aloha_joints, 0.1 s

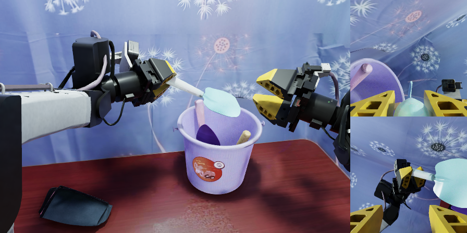R joints -9 60 31 43 -58 82, 307 -166 313, 64 76 13, 33 -11 -94, 45. L joints -18 93 68 18 46 -54, 412 6 306, 45 -89 -9, -43 -30 85, 27. Camera -163 88 563, 84 -14 -53, -17 -99 0
[-0.305, 1.618, 1.187, 0.311, 0.800, -0.949, 0.29, -0.160, 1.052, 0.532, 0.759, -1.015, 1.437, 0.48]

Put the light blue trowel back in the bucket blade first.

[-0.340, 1.714, 1.452, -0.014, 0.825, -0.602, 0.00, -0.178, 1.058, 0.526, 0.770, -1.040, 1.448, 0.48]
